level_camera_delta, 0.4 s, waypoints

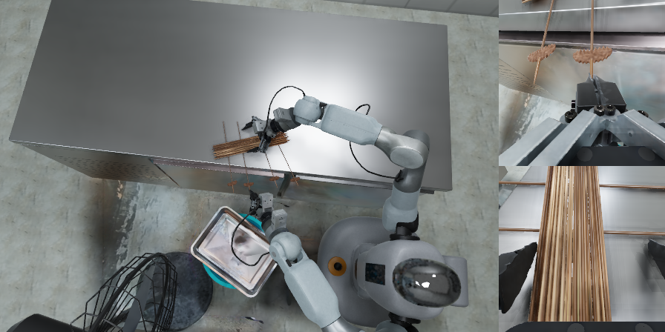R -24 1267 421, -76 63 -17, -22 0 98, 92. L -1 1268 219, -38 59 71, 92 34 22, 1. Camera 2072, 0 97 24, 100 0 0

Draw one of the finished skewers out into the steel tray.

L501500501500500500499
